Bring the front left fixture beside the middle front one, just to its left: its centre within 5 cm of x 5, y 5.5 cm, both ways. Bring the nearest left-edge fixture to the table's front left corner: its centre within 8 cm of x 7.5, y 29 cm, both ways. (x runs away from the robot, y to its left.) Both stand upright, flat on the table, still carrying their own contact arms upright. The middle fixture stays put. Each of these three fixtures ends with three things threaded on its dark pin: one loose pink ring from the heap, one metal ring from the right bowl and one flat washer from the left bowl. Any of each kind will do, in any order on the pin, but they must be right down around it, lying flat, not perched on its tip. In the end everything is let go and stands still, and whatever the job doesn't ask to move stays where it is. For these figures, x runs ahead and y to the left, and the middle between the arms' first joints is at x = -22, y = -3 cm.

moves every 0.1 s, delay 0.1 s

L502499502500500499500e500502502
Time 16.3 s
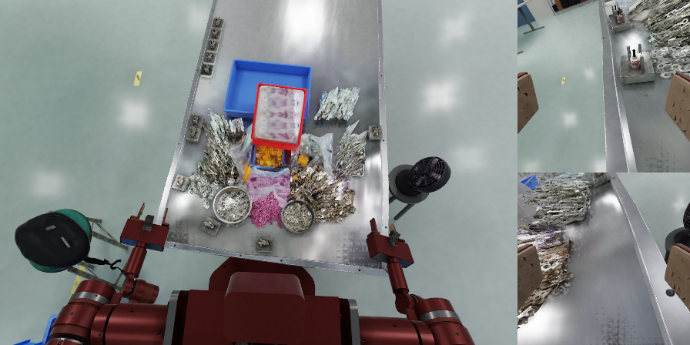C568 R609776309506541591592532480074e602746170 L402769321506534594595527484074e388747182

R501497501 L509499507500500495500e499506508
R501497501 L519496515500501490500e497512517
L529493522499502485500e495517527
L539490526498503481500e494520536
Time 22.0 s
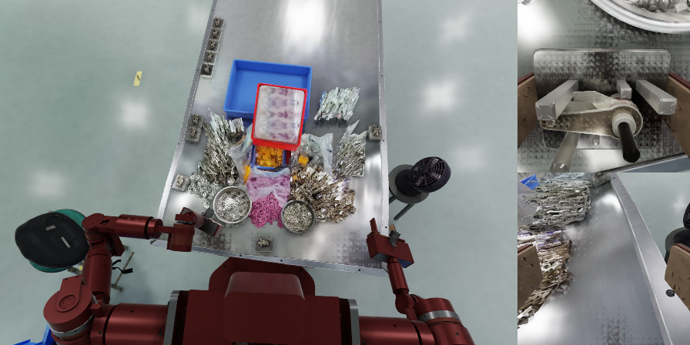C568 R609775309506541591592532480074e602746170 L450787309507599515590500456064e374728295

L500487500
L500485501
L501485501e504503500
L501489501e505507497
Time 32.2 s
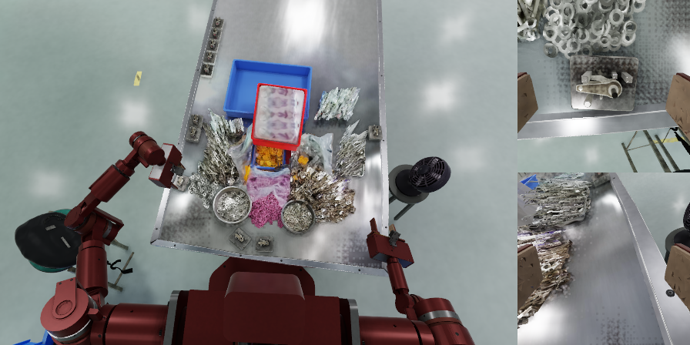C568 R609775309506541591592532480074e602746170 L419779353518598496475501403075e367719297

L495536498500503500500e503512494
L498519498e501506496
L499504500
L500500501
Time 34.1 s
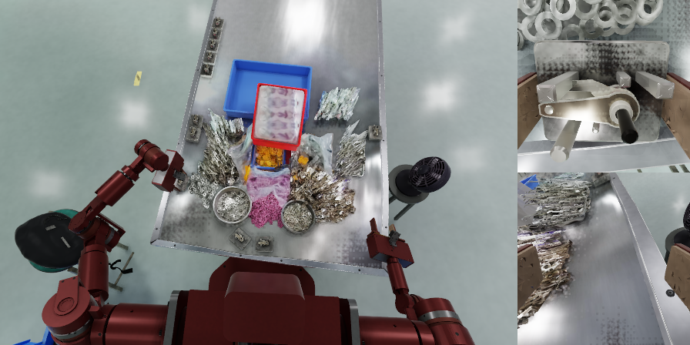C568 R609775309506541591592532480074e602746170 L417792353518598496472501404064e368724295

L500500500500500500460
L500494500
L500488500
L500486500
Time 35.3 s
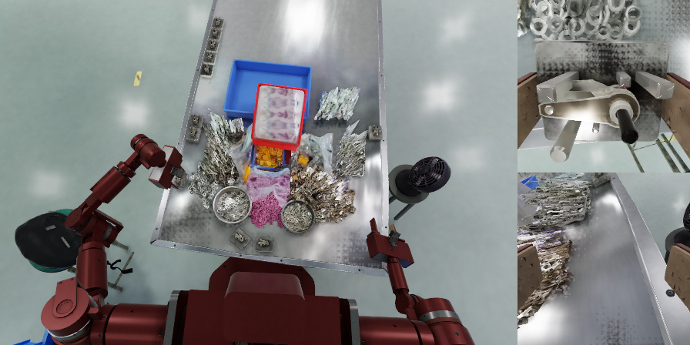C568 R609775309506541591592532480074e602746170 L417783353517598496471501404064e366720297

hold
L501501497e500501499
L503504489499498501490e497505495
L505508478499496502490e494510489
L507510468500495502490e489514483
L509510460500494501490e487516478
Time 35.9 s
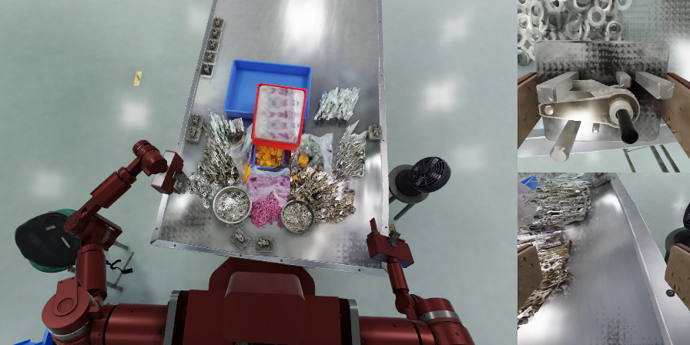C568 R609775309506541591592532480074e602746170 L419784346516599496475500403064e364723294

L510509454500493501490e486516475
L510506451500493501490e486515474
L510503451500493500490e486514474
L510501453500493499490e487511474
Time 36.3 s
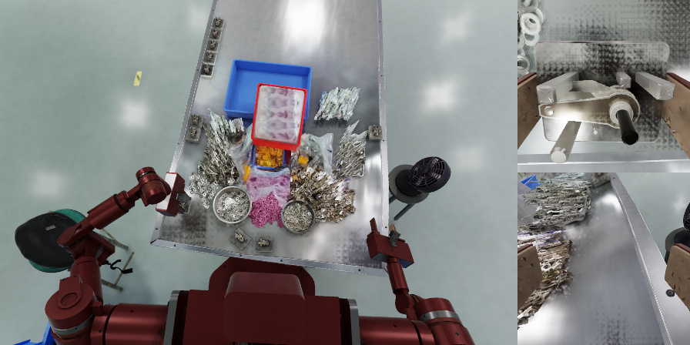C568 R609775309506541591592532480074e602746170 L423788326515599497486499401064e358729284

L508498458501494498490e488509477
L506497468501496498490e491506482
L503498481e495503490
L501500493e499501496
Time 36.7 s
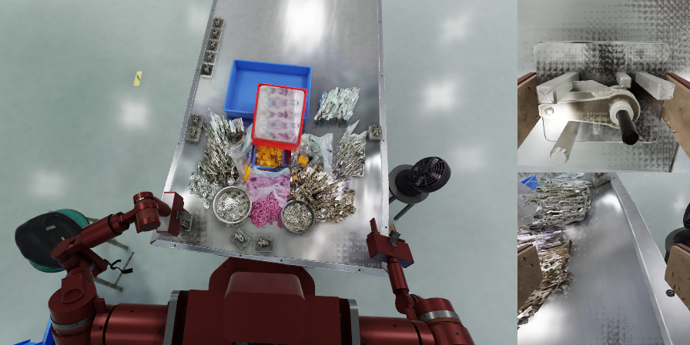C568 R609775309506541591592532480074e602746170 L425787311518598499494500400064e354733276

hold
hold
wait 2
L500504500e500501498
L500513500e500504495
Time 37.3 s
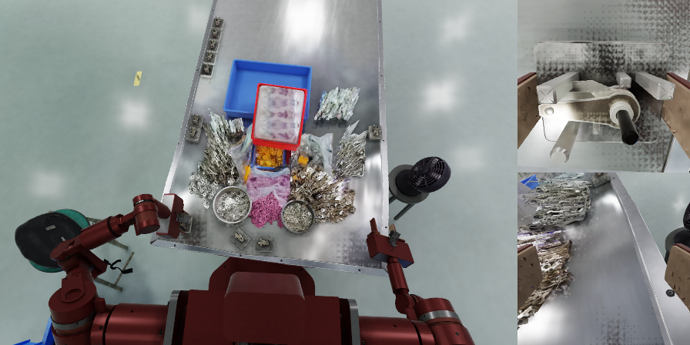C568 R609775309506541591592532480074e602746170 L425787310518598499494500400064e353733275

L500515500e500504494
L500508499e500502497
L500502499
hold
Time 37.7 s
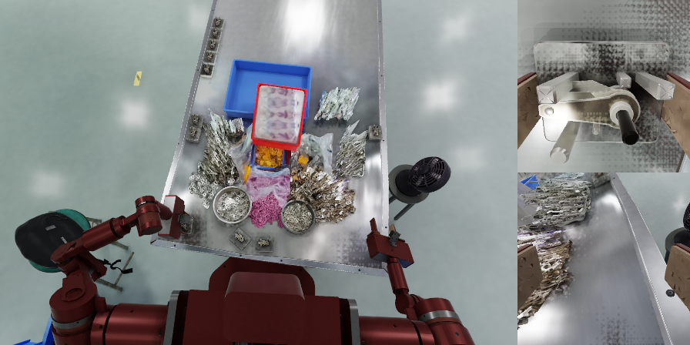C568 R609775309506541591592532480074e602746170 L425791310518598499494500400064e353734273

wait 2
L500501500
L500503500
L500504500
L500504500
L500504500
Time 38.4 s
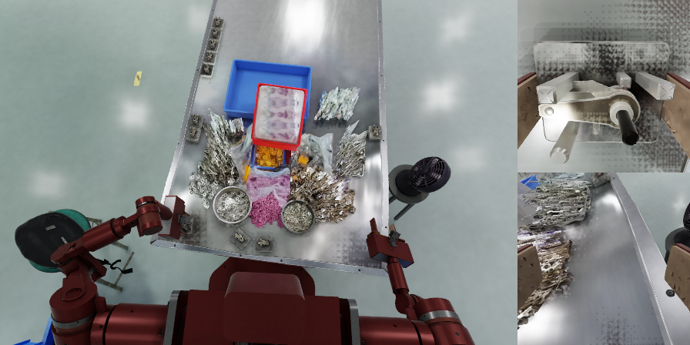C568 R609775309506541591592532480074e602746170 L425792310518598499494500400064e353735273

L500503500
Le504506497
Le504506497
hold
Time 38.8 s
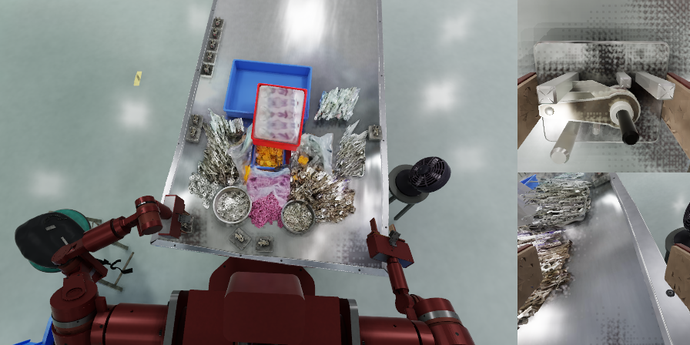C568 R609775309506541591592532480074e602746170 L425792311518598500495501400064e354735272

hold
hold
L499500500500499500514
L500500500500499500511
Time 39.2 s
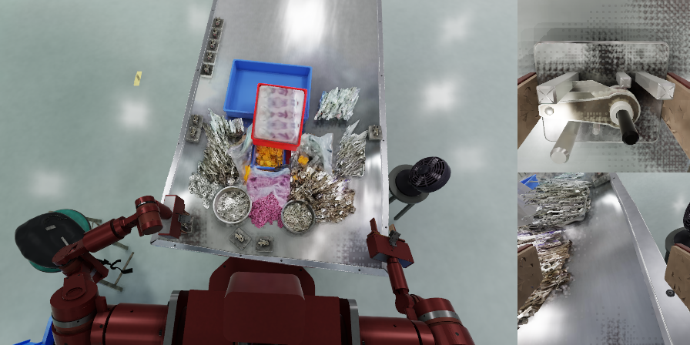C568 R609775309506541591592532480074e602746170 L425792311518598500495501400065e354736272

L500500500500500500507
L500498500
L500492500
L500487500
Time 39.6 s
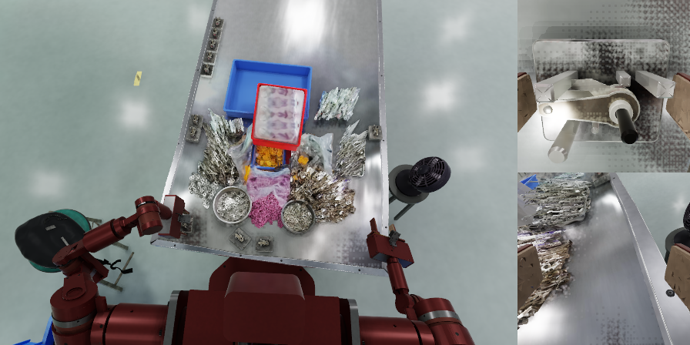C568 R609775309506541591592532480074e602746170 L425792311518598500495501400075e354736272

L500486500e504502503
L500486500e505503502
L501488500
L500488500
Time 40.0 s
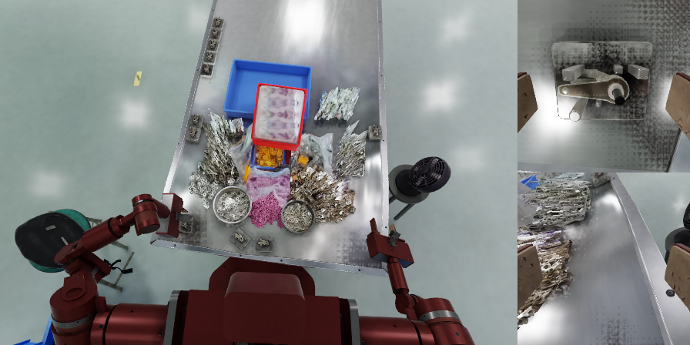C568 R609775309506541591592532480074e602746170 L425787310518598500495501400075e355736273

L500486500
L500485500
L500485501
L500488501e506503504
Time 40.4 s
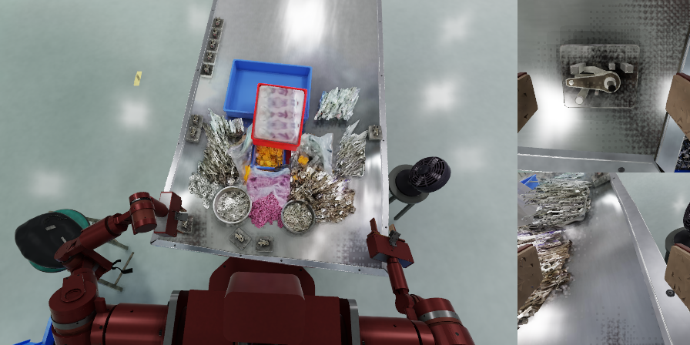C568 R609775309506541591592532480074e602746170 L425781310518598500495501400075e355735275

L500494500e506505501
hold
hold
hold
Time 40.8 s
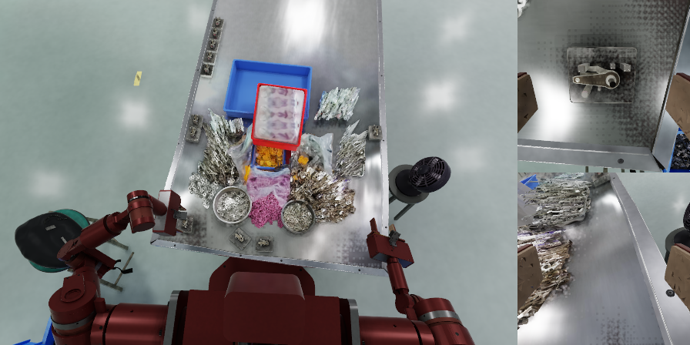C568 R609775309506541591592532480074e602746170 L425778310518598500495501400075e358736276

hold
L510502506500497499500e506502504
L534505519501490495500e520507512
L562508532502483490500e535511519
L580508539503480487500e546513522
L584505538503481487500e550511521
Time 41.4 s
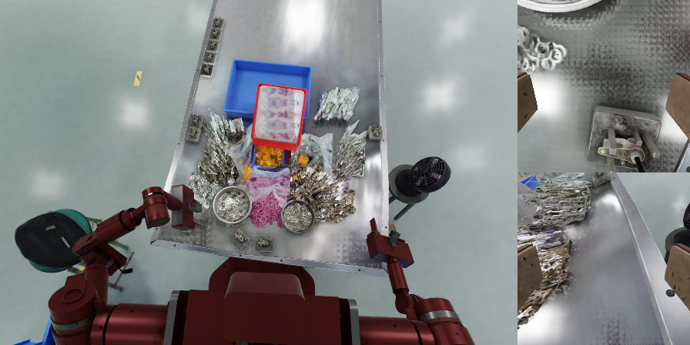C568 R609775309506541591592532480074e602746170 L443781319527596505514501401075e367739281

L574502530502485489500e544507517
L549499517502491492500e529504510
L520499506501496497500e511502503
L503500501
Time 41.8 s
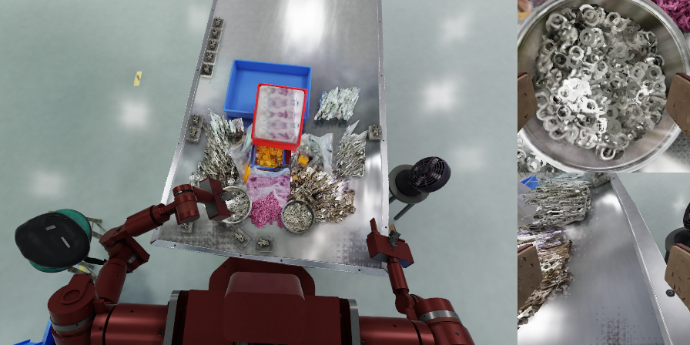C568 R609775309506541591592532480074e602746170 L469782328539591513533500405075e383742286

hold
hold
hold
L501500502500500500460
L502500503500500500460
